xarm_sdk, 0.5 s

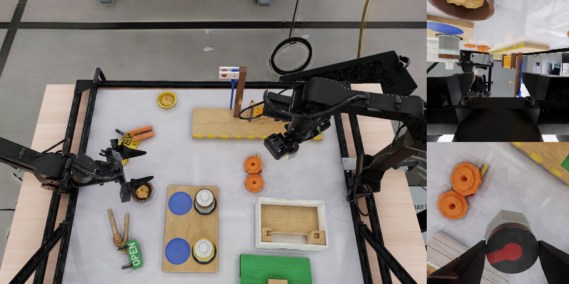R 63 -217 179, 0 -1 -100, 54 -84 1, 43. L 30 199 103, 31 -90 -31, 94 34 -6, 80. Camera -314 8 1000, 43 -1 -90, 0 -100 1
right.set_servo_cartesian([63.1, -216.9, 179.1, 179.7, 0.2, 33.0])
right.set_gripper_position(455)
left.set_servo_cartesian([30.4, 198.7, 102.5, -168.7, 71.8, 120.6])
left.set_gripper_position(850)

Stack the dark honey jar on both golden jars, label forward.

right.set_servo_cartesian([130.5, -242.0, 168.6, 179.5, 0.3, 47.4])
right.set_gripper_position(347)
